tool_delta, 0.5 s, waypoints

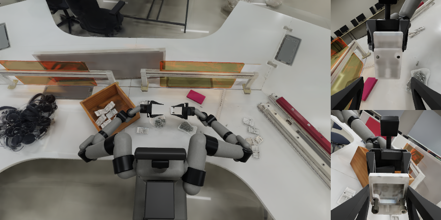R 64 967 528, -100 -6 1, 3 -50 86, 44. L -3 986 543, 100 7 0, -4 50 -87, 61. Camera 1229, 2 88 48, 100 -2 0

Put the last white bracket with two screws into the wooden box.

R500500500500500500456 L497504546500500500501
